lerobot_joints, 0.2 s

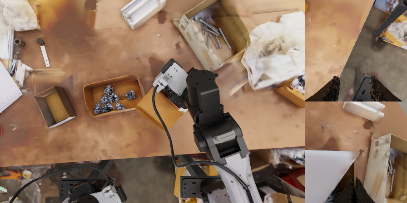R joints 19 88 83 -43 2 -34, 400 -95 238, 64 19 -74, 65 -65 40, 2. L joints -48 40 60 -82 7 13, 79 114 210, 21 -41 -89, -89 -45 0, 36. Camera 298 2 857, 4 -3 -100, -1 -100 3
{"right_j1.pos": 19.4, "right_j2.pos": 87.8, "right_j3.pos": 82.8, "right_j4.pos": -42.8, "right_j5.pos": 2.0, "right_j6.pos": -34.3, "right_grip.pos": 2, "left_j1.pos": -48.2, "left_j2.pos": 40.2, "left_j3.pos": 59.8, "left_j4.pos": -82.4, "left_j5.pos": 7.3, "left_j6.pos": 13.4, "left_grip.pos": 38}

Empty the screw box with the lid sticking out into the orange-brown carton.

{"right_j1.pos": 24.4, "right_j2.pos": 92.3, "right_j3.pos": 86.5, "right_j4.pos": -35.5, "right_j5.pos": 5.0, "right_j6.pos": -40.0, "right_grip.pos": 0, "left_j1.pos": -48.2, "left_j2.pos": 40.2, "left_j3.pos": 59.8, "left_j4.pos": -82.4, "left_j5.pos": 7.3, "left_j6.pos": 13.4, "left_grip.pos": 39}
